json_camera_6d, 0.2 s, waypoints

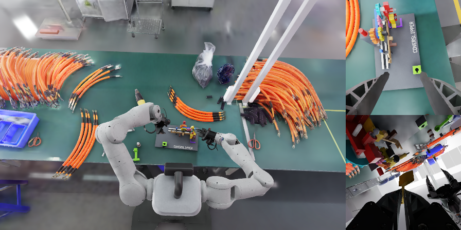R 154 110 1321, -88 -28 39, -48 42 -77, 3. L -53 101 1287, 30 48 83, -20 88 -43, 59. Camera 1395, 1 -48 -88
{"right": {"position": [0.154, 0.110, 1.321], "rotation": [-0.055, 0.863, 0.502, -0.480, 0.418, -0.771], "gripper": 0.003}, "left": {"position": [-0.053, 0.101, 1.287], "rotation": [0.932, 0.034, -0.361, -0.201, 0.878, -0.434], "gripper": 0.059}}

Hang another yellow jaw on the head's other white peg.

{"right": {"position": [0.074, 0.124, 1.271], "rotation": [-0.015, 0.785, 0.619, -0.211, 0.602, -0.770], "gripper": 0.000}, "left": {"position": [-0.053, 0.101, 1.287], "rotation": [0.932, 0.036, -0.361, -0.201, 0.879, -0.432], "gripper": 0.059}}
